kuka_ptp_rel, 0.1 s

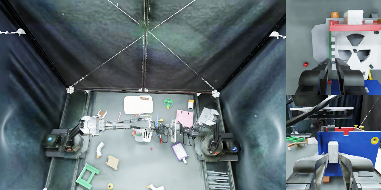R joints -30 23 71 -26 -94 -2, 88 -116 112, 6 100 -1, 100 -6 0, 18. L joints 8 32 -21 0 77 9, 68 -20 99, 0 0 -100, 100 -5 0, 6. Camera -212 12 1254, 44 -1 -90, 2 -100 2

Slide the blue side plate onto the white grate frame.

R: PTP_REL {A1 0.24, A2 -0.37, A3 -0.72, A4 0.05, A5 1.33, A6 0.80}
R: GRIP(0.0)
L: GRIP(0.0)
